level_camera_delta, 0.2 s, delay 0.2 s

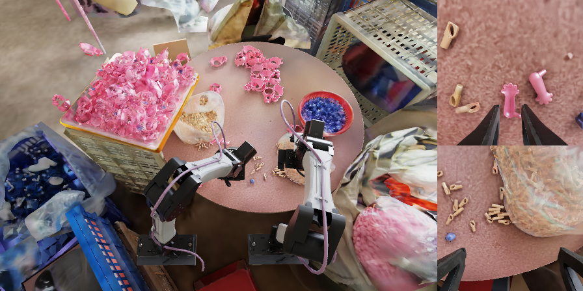R 256 836 364, 2 97 25, 100 1 -9, 89. L 27 947 372, 2 97 25, 100 -1 -5, 21. Camera 975, -2 88 47, 100 2 0

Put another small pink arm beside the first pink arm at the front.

R500500500500500500501 L489414490499501502542
